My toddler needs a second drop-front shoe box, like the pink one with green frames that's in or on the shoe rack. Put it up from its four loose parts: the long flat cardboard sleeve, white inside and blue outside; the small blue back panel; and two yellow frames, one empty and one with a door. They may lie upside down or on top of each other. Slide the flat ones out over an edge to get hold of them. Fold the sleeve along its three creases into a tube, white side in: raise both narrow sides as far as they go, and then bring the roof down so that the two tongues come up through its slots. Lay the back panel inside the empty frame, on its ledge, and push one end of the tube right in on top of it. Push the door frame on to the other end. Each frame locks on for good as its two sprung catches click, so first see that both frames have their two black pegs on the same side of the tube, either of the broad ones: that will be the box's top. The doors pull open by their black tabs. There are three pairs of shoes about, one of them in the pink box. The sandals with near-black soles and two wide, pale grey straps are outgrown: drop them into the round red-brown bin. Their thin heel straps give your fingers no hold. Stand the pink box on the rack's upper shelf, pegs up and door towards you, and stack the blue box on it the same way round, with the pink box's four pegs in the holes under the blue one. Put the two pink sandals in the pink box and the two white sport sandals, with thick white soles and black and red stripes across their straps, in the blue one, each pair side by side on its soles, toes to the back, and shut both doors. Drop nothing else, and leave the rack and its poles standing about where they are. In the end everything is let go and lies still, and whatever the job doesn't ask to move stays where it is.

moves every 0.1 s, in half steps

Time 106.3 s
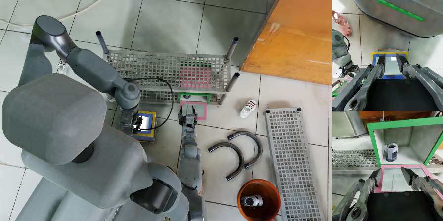C574 R532864364498537593600500502057e526776228 L466815314497597476401500511028e395719380

R502504538
R506506540500496500500
R503506539
R509506538
R504506534
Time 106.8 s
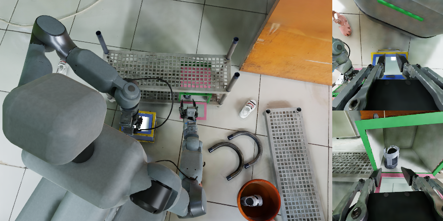C574 R533865374496536593600500504057e526777237 L466815314497597476401500511028e395719380

R503506530
R502506529
R502506529
R502504524
R503504519
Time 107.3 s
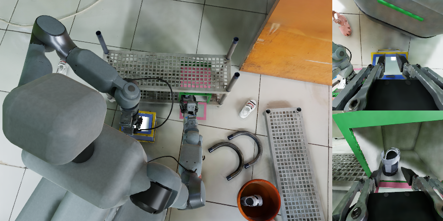C574 R533866381496536593600500504057e526779244 L466815314497597476401500511028e395719380

R500504513
R501502511
R500502504500498500460
R501502502500498500460
R500502500499500498460
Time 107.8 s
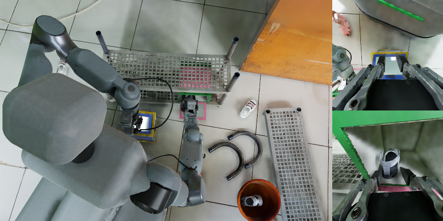C574 R533866383496536593600500505050e526779246 L466815314497597476401500511028e395719380

R500502500497500499460
R499502498498500501460
hold
R501502497
R503502496
R503502496
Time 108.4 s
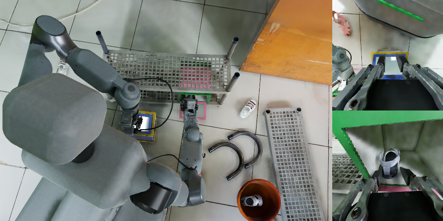C574 R533866383495537593600500505050e526779246 L466815314497597476401500511028e395719380

R503502496
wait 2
R502494487
R504488478
R503482460
R501478447
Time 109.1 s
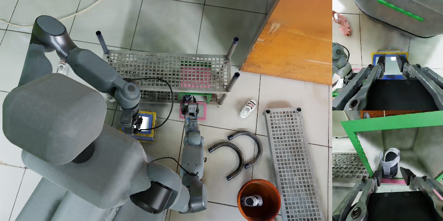C574 R534865376496538593600500505050e528777239 L466815314497597476401500511028e395719380

R502480431
R502480427
R505478425
R510478422
R521476416
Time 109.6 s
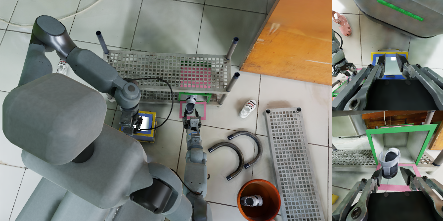C574 R537861356496538593600500505050e531771220 L466815314497597476401500511028e395719380

R526474413502502499490e504466427
R537470412500508500490e497462422
R541466410501514502490
R549460408498526501490
R549460408496534502490
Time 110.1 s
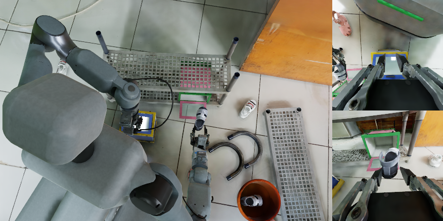C574 R549855332510540591599500489050e530760201 L466815314497597476401500511028e395719380

R542454412497540504490
R547452414496546502490
R546452416496548502490e440462434
R546452416499546503490e431468444
R551456414499546503490
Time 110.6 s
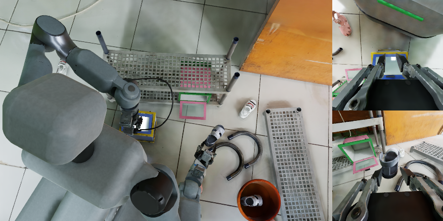C574 R562845308545544578587500450050e518750184 L466815314497597476401500511028e395719380

R558460408497548504490
R558462408496548505490
R558464405496546505490
R562470404497544504490
R565478402497542504490e441488484
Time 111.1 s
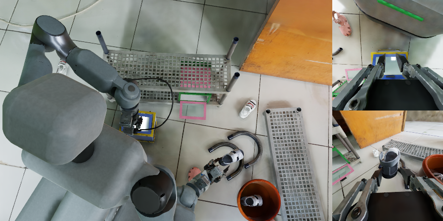C574 R578838282570549552559500419050e506743176 L466815314497597476401500511028e395719380

R565484402498540505490e445492491
R569486400498540505490
R570492402497538504490
R568496402496534505490
R566506406496530509490
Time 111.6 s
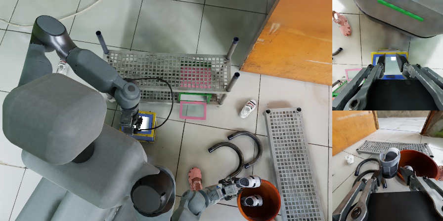C574 R594838257580555525530500404050e499742175 L466815314497597476401500511028e395719380

R565512409497526511490e492504502
R555524425496516514490e504504503
R545536440495508516490
R536534458496502514490
R530528468497502511490
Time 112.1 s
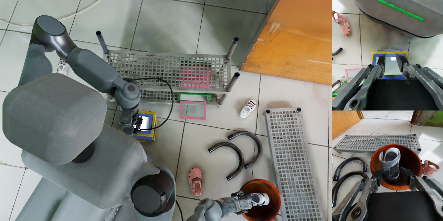C574 R605845241573566515520500402050e502741175 L466815314497597476401500511028e395719380

R519522476498502508490
R517514484498500505490
R509506495
R506500499
R502498504
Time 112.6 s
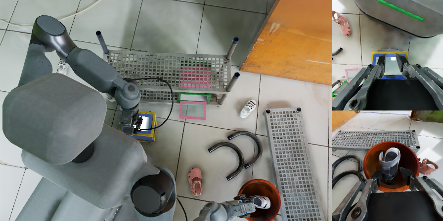C574 R608848238571569514520499402050e505741175 L466815314497597476401500511028e395719380

R502498504
R502498504
R502498504
R502498504
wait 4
R499500503500500500521
R498500501500500500521
R500500500500500500518
R499502498500500500506
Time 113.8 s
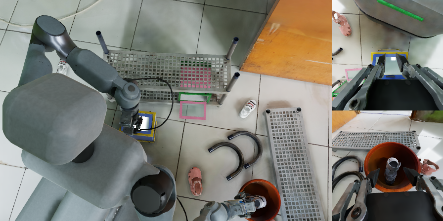C574 R608848238571569514520500402069e505741175 L466815314497597476401500511028e395719380

hold
hold
hold
hold
hold
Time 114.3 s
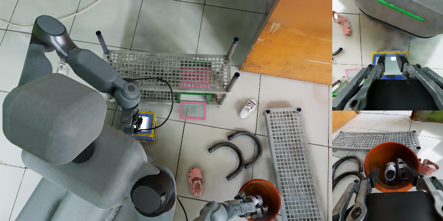C574 R608848238571569514520500402069e505741175 L466815314497597476401500511028e395719380

hold
hold
hold
hold
hold
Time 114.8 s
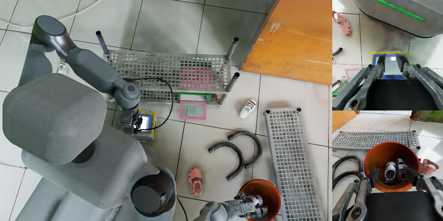C574 R608848238571569514520500402069e505741175 L466815314497597476401500511028e395719380

hold
R508490489481486490500
R518480479460474480500
R524476469444462476493
R527474465434454474493
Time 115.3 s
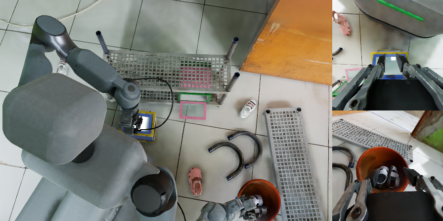C574 R612843234579561510537466414066e513735173 L466815314497597476401500511028e395719380

R527484456429452481493
R527490454427452487500
R531494452425450490500
R532498449422450494500e582446513
R532500449420450495500e581448520
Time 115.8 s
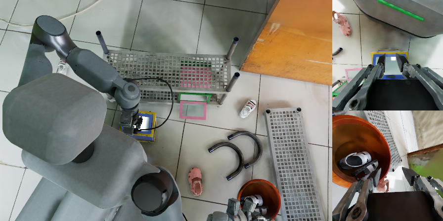C574 R620841223581558507558421478061e534721175 L466815314497597476401500511028e395719380

R532500449422452494500
R530504450424448498500
R529506448425446499500
R529508444428442500500
R527512445429440504500
